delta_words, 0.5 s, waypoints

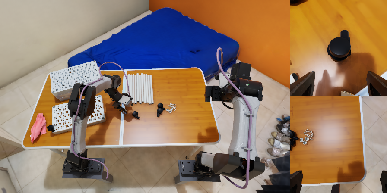R 326 634 404, 1 88 47, 100 1 -4, 90. L -117 896 477, 58 74 -35, -52 0 -85, 61. Camera 947, -1 85 53, 100 1 0

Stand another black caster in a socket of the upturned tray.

R right 0 tipaway 0 L right 8 up 6 tipnear 1 tipright 2 open 1
